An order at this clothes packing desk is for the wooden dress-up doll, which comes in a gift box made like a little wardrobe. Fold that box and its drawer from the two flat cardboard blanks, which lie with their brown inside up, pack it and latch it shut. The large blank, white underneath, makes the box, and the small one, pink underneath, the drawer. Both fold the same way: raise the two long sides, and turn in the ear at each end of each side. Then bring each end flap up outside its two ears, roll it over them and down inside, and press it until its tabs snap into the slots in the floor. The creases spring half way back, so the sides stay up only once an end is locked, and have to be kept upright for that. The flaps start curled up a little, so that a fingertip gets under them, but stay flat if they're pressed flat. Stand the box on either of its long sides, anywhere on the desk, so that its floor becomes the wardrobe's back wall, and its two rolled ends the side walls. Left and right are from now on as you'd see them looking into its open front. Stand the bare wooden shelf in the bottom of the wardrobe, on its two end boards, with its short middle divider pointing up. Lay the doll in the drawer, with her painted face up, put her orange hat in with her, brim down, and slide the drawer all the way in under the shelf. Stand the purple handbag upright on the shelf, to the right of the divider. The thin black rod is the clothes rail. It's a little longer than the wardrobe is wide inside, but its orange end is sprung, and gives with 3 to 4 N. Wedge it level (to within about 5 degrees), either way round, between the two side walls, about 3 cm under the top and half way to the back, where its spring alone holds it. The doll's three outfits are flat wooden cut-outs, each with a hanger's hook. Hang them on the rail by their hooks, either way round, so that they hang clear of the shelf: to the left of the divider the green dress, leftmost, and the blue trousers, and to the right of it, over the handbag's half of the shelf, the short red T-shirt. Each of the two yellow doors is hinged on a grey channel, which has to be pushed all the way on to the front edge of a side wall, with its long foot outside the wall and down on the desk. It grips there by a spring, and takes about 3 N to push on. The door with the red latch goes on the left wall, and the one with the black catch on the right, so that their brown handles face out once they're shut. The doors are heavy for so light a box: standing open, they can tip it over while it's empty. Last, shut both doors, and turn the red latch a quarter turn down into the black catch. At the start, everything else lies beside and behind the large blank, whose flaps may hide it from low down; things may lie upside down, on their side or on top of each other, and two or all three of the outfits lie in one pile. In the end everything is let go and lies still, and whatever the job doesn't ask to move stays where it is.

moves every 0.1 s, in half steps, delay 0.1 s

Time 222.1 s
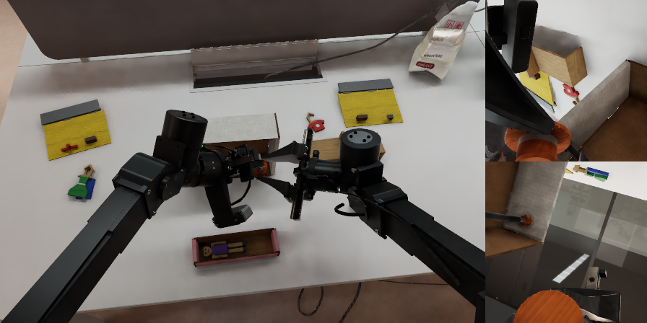C561 R507646328406525524483527405035 L507646329572559538433573514038

L505498505
L503496503
hold
L502498501501500498476
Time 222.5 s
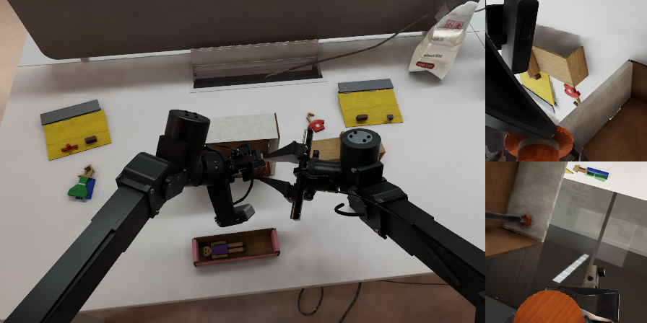C561 R507646328406525524483527405035 L508647330572558538433573514038

L502498501501500498476
L502498501500500500487
L500500500500500500494
L500500500500500500494
